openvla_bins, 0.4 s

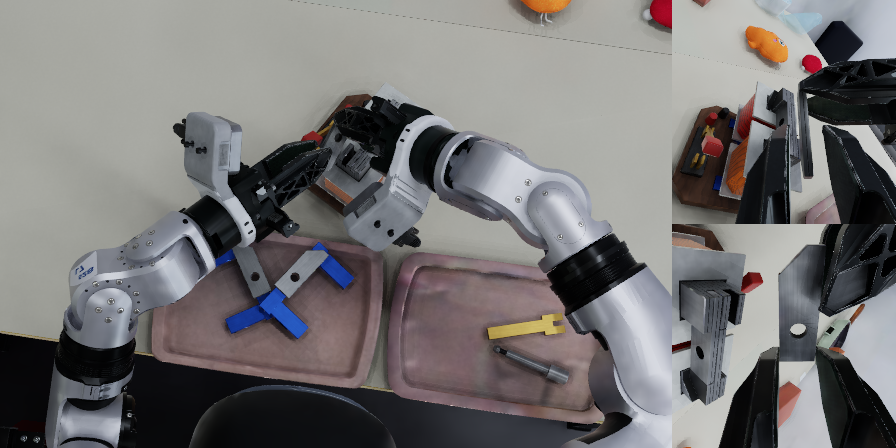R 14 -88 818, -62 -31 72, -63 -36 -69, 20. L -20 -63 813, 74 -57 37, 61 31 -73, 19. Camera 916, 0 -25 -97

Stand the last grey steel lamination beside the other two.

128 128 128 128 128 128 0 131 125 130 128 128 128 52
